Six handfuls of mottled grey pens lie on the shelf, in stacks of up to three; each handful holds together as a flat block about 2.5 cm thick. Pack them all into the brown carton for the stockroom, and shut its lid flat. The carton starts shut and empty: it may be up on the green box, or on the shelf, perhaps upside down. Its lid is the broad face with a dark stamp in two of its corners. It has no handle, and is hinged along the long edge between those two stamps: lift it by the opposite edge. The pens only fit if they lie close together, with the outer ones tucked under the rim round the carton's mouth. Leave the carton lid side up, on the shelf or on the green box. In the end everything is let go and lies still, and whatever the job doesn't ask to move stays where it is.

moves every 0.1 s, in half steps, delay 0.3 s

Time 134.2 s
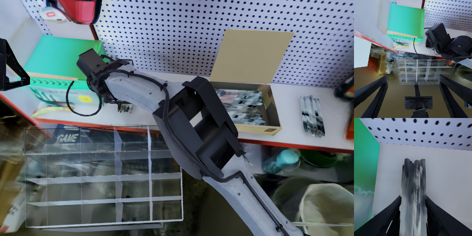C559 R456638356499583555600501501039 L423564304499589545600498505098

R512338486
R540328484507484507500
R569338479508468509500
R613398471503444507500
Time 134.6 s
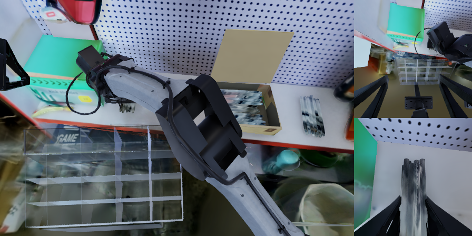C559 R459633354501585553600498501039 L423564304499589545600498505098

R625446483504428511500
R624484489505414513500
R608494492507402517500
R594486491512394520500
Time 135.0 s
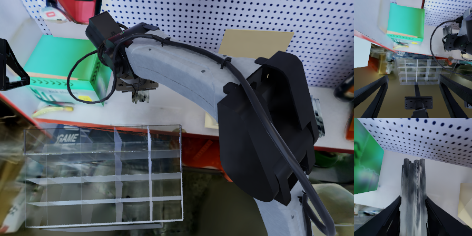C559 R476611346494586551599499514039 L423564304499589545600498505098

R589474485514390522500
R592472481516388521500
R596476472514384520500
R602488456510384519500
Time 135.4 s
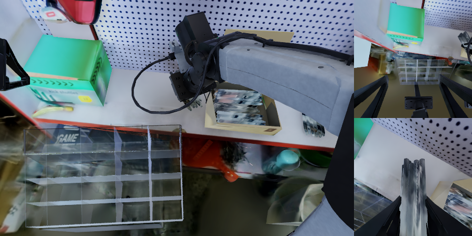C559 R505614342476589539588503547039 L423564304499589545600498505098

R604492446505384517500
R587494453504392520500
R574502451500402520500
R544504451498422521500
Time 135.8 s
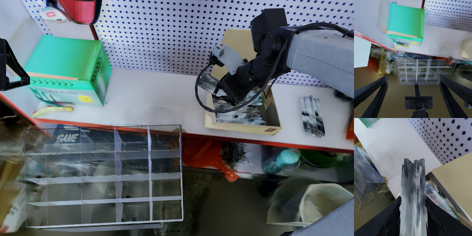C559 R529612339457587526559505580039 L423564304499589545600498505098

R524500453495438519500
R495496464495458519500
R484494479495474519500
R479498488495486519500
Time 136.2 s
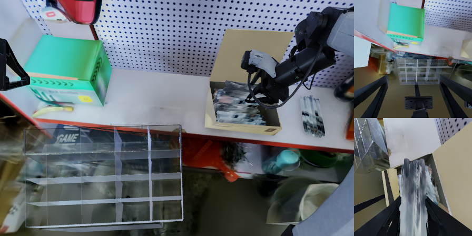C559 R547612336450586508525505597039 L423564304499589545600498505098

R478500494495492517500
R477500498495496517500
R480500500493498518500
R482500499495498515500
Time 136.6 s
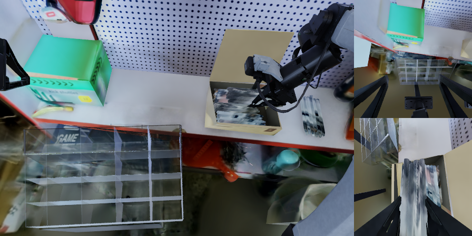C559 R547612332449586501511505599039 L423564304499589545600498505098

R486498501496500511500
R492496500499500506500
R496494501
hold
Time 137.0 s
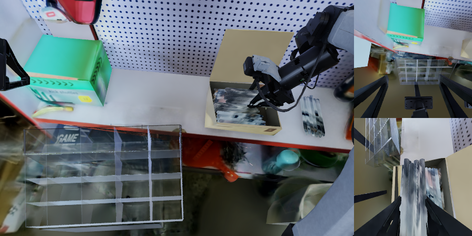C559 R546612332444583498508508599039 L423564304499589545600498505098

hold
hold
hold
R500522498
